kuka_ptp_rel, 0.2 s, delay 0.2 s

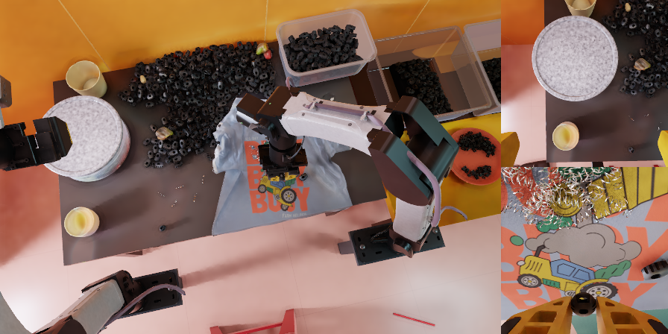R joints 42 114 77 -66 -12 48, 200 -78 39, -32 1 -95, -11 -99 3, 15. L joints 12 76 97 -83 6 11, 276 350 319, 48 -1 -88, -1 -100 0, 94. Camera 19 37 834, 26 -6 -96, -20 -98 0

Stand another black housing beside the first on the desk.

R: PTP_REL {A1 6.05, A2 -0.12, A3 -0.22, A4 3.94, A5 5.19, A6 2.02}
R: GRIP(8.7)
